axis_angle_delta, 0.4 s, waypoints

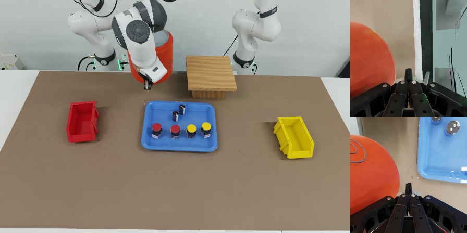R 376 -121 173, -31 4 -95, 95 -3 -31, 0. L 99 -127 167, 32 -4 -95, -94 6 -32, 0. Camera 1048 -46 873, -58 4 -82, 2 100 3

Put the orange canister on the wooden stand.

right position: -4.1 3.4 3.8; rotation: -0.43 0.90 -0.07 4.8; gripper: 0.0
left position: 3.5 4.0 4.1; rotation: 0.20 -0.91 0.37 3.7; gripper: 0.0
